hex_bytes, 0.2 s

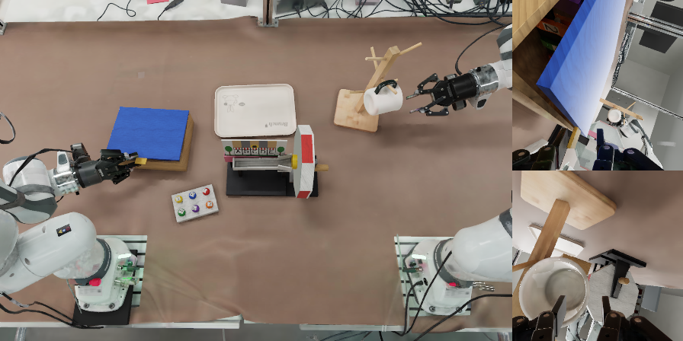R 493 871 523, -92 35 -17, 28 30 -91, 40. L -405 922 355, 89 23 40, 3 -90 44, 32. Camera 1046, -1 95 32, 100 1 0

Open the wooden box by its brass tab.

7FB7FC7FF8008008008918009087F98507F77789F7
